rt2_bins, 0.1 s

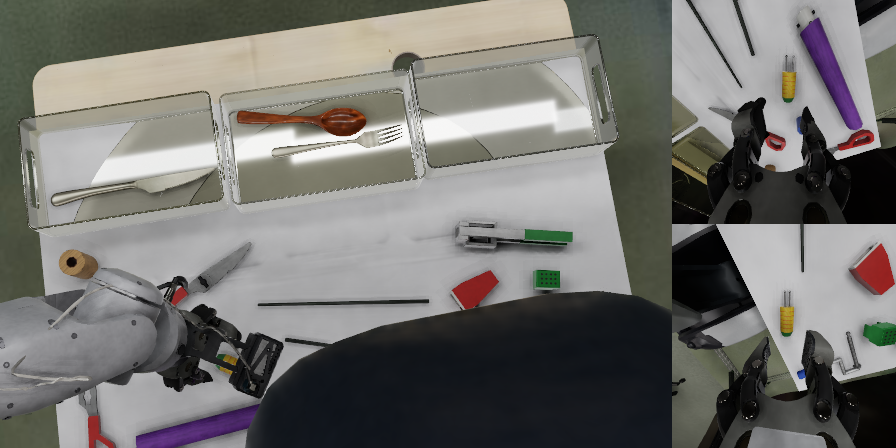R 92 -199 66, 12 29 -95, 93 -36 1, 45. L 208 189 73, -16 -25 -96, -86 51 1, 44. Camera 187 34 1117, 16 -2 -99, -15 -99 0

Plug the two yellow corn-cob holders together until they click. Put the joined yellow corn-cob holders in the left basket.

0 128 128 128 128 128 128 160 126 127 127 127 128 128 160
